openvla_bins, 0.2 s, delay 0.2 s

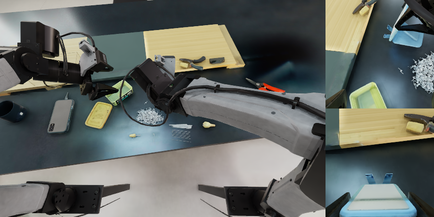R 11 -91 529, 4 -37 93, 100 0 -5, 59. L -169 -97 470, 74 0 68, 30 89 -33, 85. Camera 518, -1 -44 -90

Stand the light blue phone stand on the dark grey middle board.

123 128 125 131 114 104 46 128 129 129 127 128 128 219
